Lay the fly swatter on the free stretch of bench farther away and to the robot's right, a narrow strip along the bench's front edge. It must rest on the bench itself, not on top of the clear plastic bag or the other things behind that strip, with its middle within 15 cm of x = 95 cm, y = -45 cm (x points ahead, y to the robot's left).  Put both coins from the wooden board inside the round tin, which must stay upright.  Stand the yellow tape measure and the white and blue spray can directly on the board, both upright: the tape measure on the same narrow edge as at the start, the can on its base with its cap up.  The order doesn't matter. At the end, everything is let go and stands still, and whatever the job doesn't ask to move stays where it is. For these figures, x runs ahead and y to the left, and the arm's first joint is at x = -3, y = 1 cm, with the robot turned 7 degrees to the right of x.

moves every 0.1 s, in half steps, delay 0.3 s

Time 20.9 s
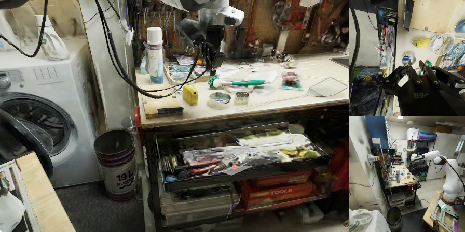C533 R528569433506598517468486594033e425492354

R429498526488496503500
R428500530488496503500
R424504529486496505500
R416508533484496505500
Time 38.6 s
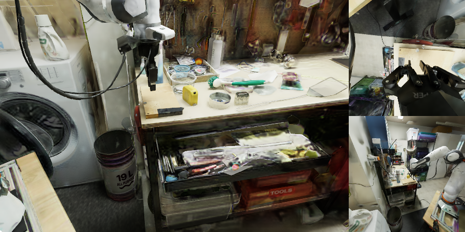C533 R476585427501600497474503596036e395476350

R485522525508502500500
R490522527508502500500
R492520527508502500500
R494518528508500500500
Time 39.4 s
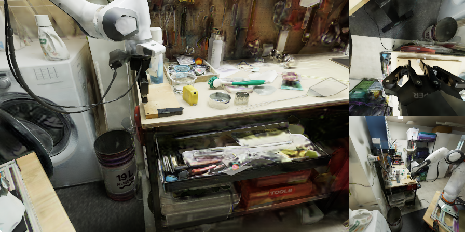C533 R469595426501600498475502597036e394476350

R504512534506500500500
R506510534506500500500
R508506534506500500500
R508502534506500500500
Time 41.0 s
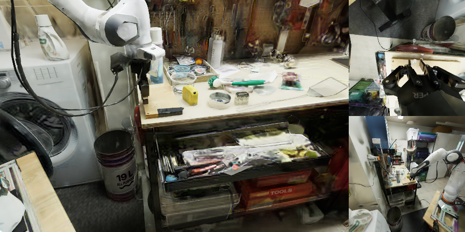C533 R469598430501600500474500597036e397477352

R498496496
R498496494
R498496494
R498496494
R498502494
R498510494
R498516494
R498520494
R498526496
R500524498
R502520500
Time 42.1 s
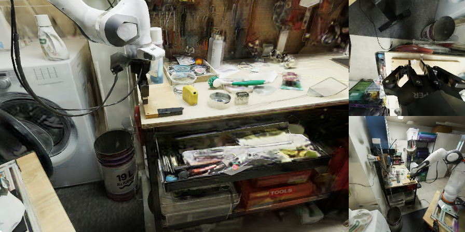C533 R469599430500600500475500597036e397477352

R504518502
R504514502
R504514502
R506514502
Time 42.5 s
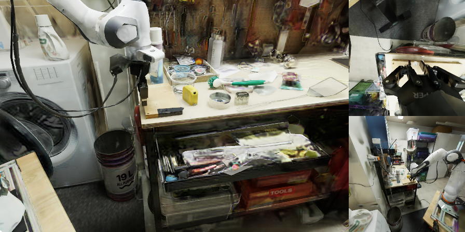C533 R468600429500600500475500597036e397477352

R504514502
R504510502
R504510500
R504510500
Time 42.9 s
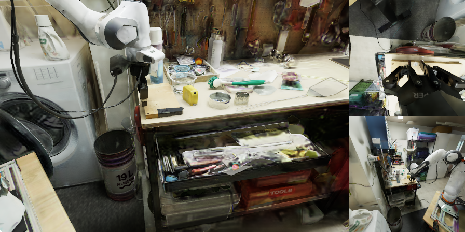C533 R468601430500600500475500597036e397477352

R504508500
R504508500
R504508500
R502508500
R502508500
R502508500
R504508498
R502508500
R500508500
R500508500500500500464
R500508500500500500464
R500508498500500500467
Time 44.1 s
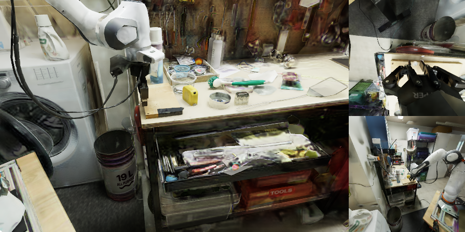C533 R468601430500600501475499597036e397477352

R496508498498500500477
R494510500498500502483
R494510500498500502483
R494510500498500502483
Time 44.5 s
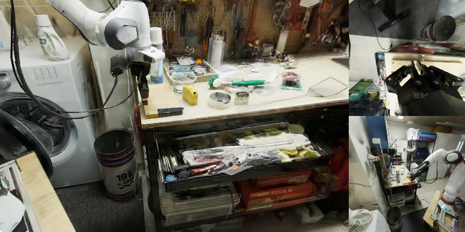C533 R469600430501600501475499597016e397477352

R494510500
R494510500
R494510500
R494510500
R494510500
R494510500
R494492500
R494474500
R494438500
R494400500
R492402498
R488416497
R484444495
R484464493
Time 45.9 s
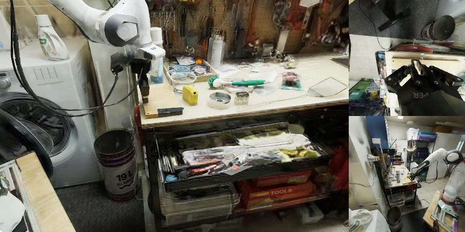C533 R470595430502600501475500597016e396477352

R484472493
R486474493
R488474495
R492478494
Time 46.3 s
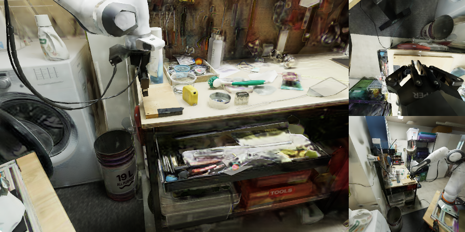C533 R470591430502600501475500597016e393476350

R494488496
R498496496
hold
R500506500
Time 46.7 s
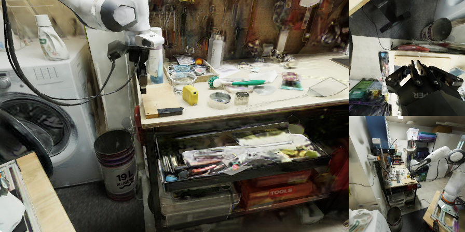C533 R468588430500600500475500597016e392475350

R500506500
R500506500
R500506500
R500506500
R502506500
R502504500
R502504502
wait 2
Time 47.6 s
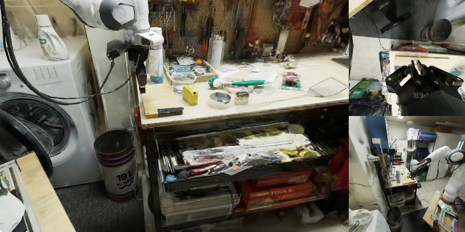C533 R468587430500600500475500597016e391475349

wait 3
R530490504502492498490
R556480505502486496490
R584474505502478496490
R603472506500474496490
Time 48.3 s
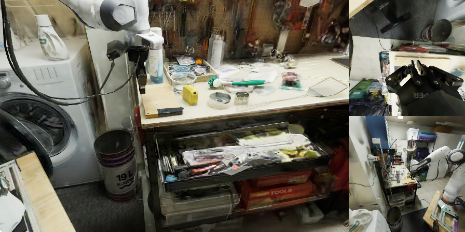C533 R468588429499600500474500597016e392475350

R608476504498472496490
R610484503496466498490
R610490503494462498490
R604494504494462498490
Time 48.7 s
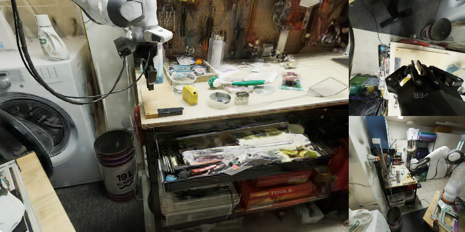C533 R479583431502600503464498593016e396477350

R604498504494462496490
R606500504494462496490
R602500504494462496490
R604498504494462496490
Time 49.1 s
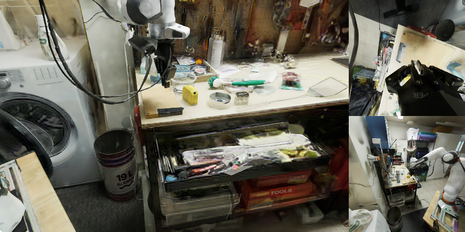C533 R494582431503600504448498585016e405480353

R608498504494460496490
R604498502494462496490
R606498502494460496490
R608500504494460496490
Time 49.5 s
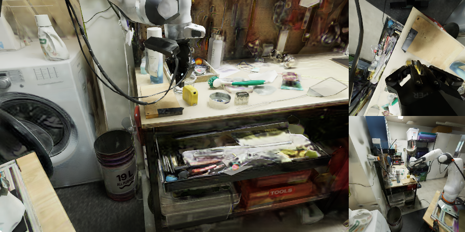C533 R505582432504600505435499576016e413484355

R604500504494462494490
R609500506494462494490
R611500505494460494490
R605500506494462496490
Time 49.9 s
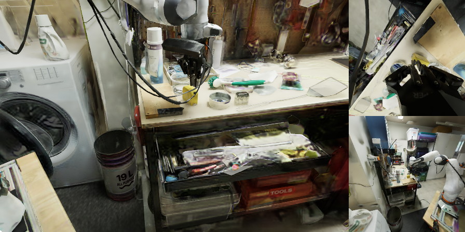C533 R521582433506600506420501560016e423492357

R598522504496468496490
R586542505496474496490
R568544504496482498490
R546550503494488498490
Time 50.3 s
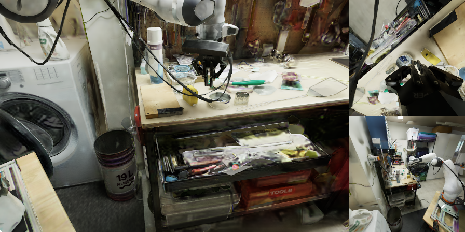C533 R533583433507600506411503546016e430500360

R532546502494492498490
R520540503494496498490
R516530503494496496490
R514524503496498496490
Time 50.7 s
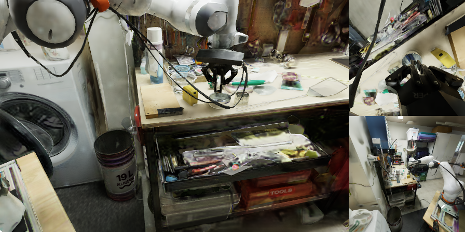C533 R542591433506600507408503538016e437509362

R512518505496498494490
R512516505496498494490
R514516505496498492490
R514518505496498492490
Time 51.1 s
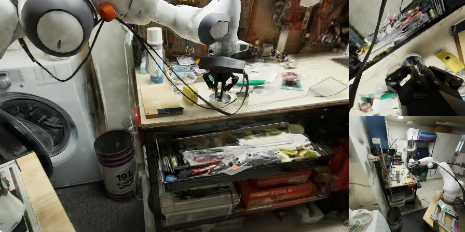C533 R542596433504600507407502538016e439513362

R514518505496498492490
R512514505496498492490
R512508503496498492490
R512504503496498492490
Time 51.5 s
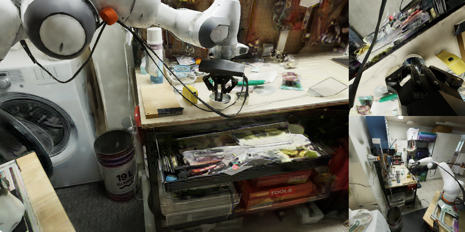C533 R542599433504600507407501538016e440514363

R510500503496498494514
R510498501496498494509
R510498501496498494509
R510498503498498494500
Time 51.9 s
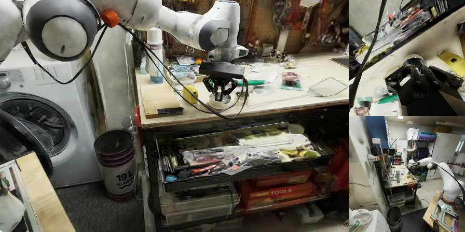C533 R542600433504600507407502537016e440514363

R508500504
R506500502
R504502498
R504500498
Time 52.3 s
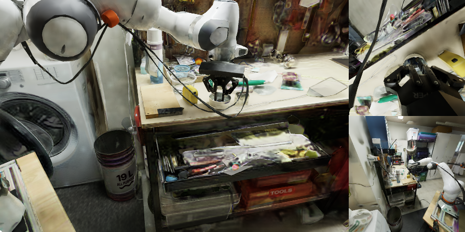C533 R543600434506600506407504536025e440514363

hold
hold
hold
hold
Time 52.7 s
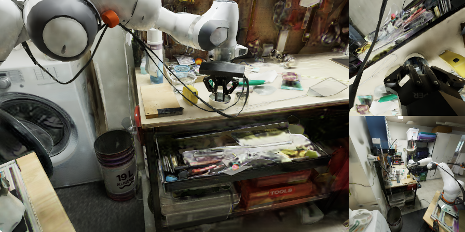C533 R544600434507600505407505536025e440515363

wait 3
R498474500
R498446500
R492416500
R480398499
R464410500496488504500
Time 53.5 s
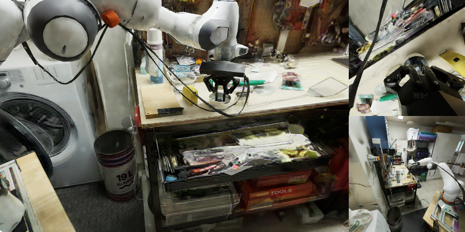C533 R545598434508599506407506536025e440514363

R452430501494476506500
R440458504494460508510
R434478504493450510510
R428492502493444510512
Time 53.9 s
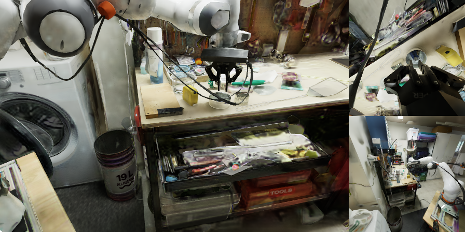C533 R545586436510599506406507534025e438512364

R422496501492442508505
R418498499492442508509
R414496495492440506506
R415494493492440506509
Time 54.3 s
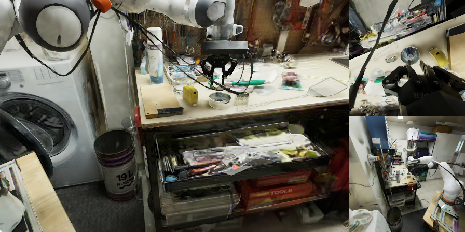C533 R538584439507600506401506510040e436510364

R415494493492440506506
R421494493492442504509
R427494490492448504505
R435494488492456504500
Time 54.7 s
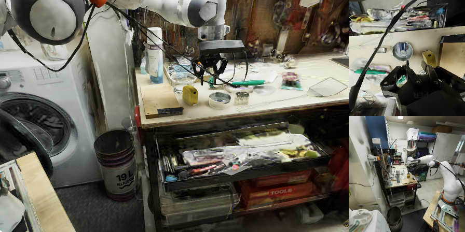C533 R529585442503600505402504483051e434506363

R449492483494468504500
R455492483496472504506
R459492480496474502506
R459492482496474502500
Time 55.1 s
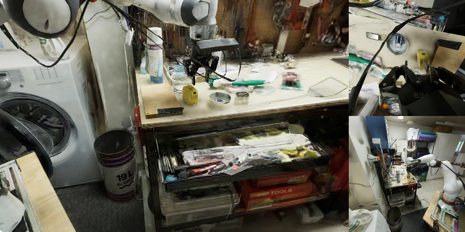C533 R523586444501600503407502463056e432503363

R457492485496476502500
R457492487496476502500
R459492486496476502500
R467492484496482502500
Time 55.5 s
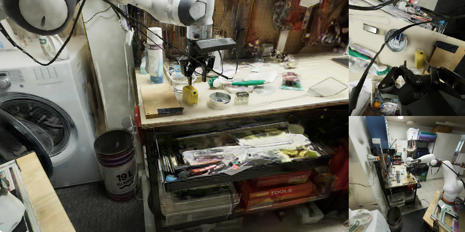C533 R520586444500600502411501454062e431502362

R473490482498488502500
R477490481498490502500
R479490481498492502500
R479490481498492502500
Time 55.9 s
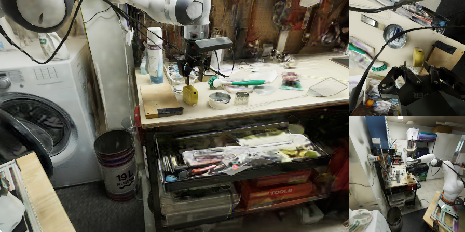C533 R517586445500600501414501448062e431501362

R479490481498494502500
R481492483
R483496487
R487500491
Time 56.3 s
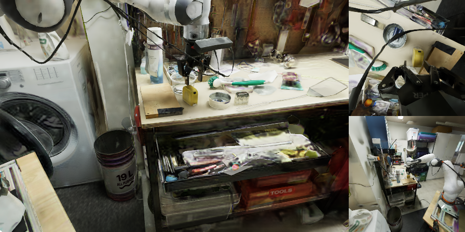C533 R517585444500600501416500446062e430500361

R494502496
hold
R504502502
R506502504
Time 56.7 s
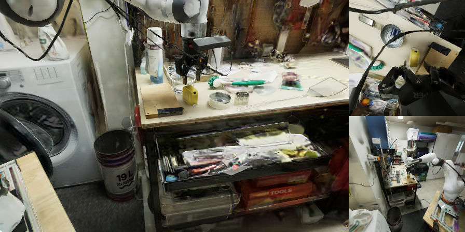C533 R514585442499600500416499445062e429498360

R506502504
R504502504
R504502506
R504502506
R504502506
R504502506
R504524504
R504548502
R504572502
R504586502
R504566500
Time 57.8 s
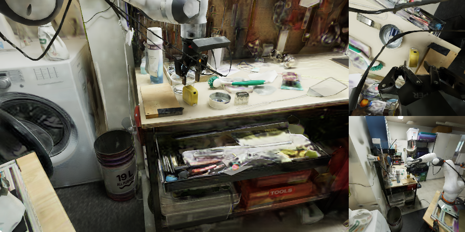C533 R514586442499600500416499445062e429499360

R504540500
R504516498
hold
R502500498500502496460
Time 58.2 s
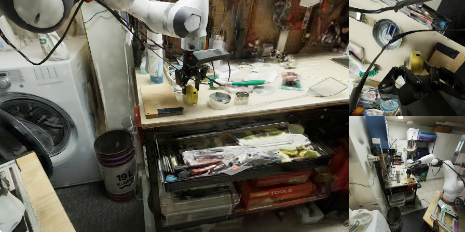C533 R514597443498600500417498445062e431501360

R502500498500502496460
R500500496500502498460
R498500496498502498460
R498498496498502498460
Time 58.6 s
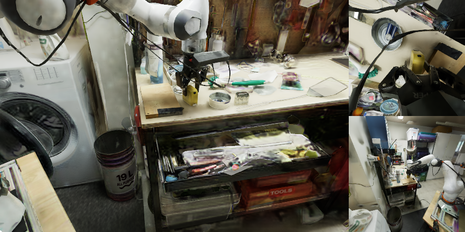C533 R515597443498600501417499445054e432502361

R498498498498502498466
R498498498498500498466
R498498498498500500466
hold
